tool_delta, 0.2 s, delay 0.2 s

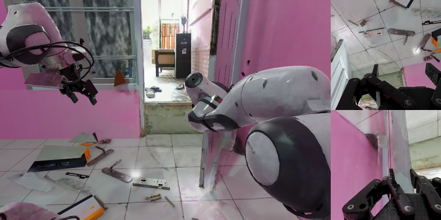R 225 299 834, 37 61 70, -89 1 46, 33. L -315 188 643, 14 90 41, -95 0 31, 88. Camera 798, 0 32 95, 100 0 0

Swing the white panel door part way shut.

R495589506509500507467
